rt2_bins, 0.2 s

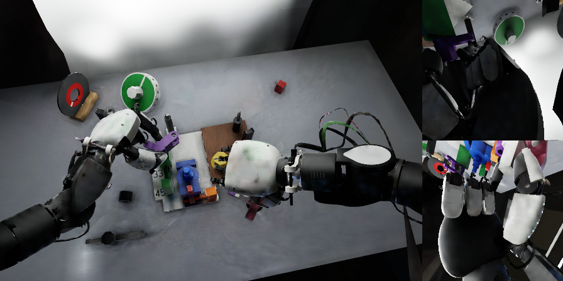R 350 -74 96, -41 30 -86, -54 -84 -4, 20, tips 43 96 68, 46 50 73, 27 74 4, 40 74 -9, 51 73 -27. L 482 89 92, 3 -94 -34, 100 4 -1, 26, tips 35 -99 69, 35 -46 70, 12 -75 5, 24 -77 -10, 38 -77 -26. Camera 224 18 640, 42 -7 -90, -16 -99 0

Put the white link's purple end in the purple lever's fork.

0 148 132 143 138 122 104 255 128 128 128 128 128 128 128 128 128 128 128 128 128 128 128 128 128 128 128 128 128 255 128 128 128 128 128 128 128 128 128 128 128 128 128 128 128
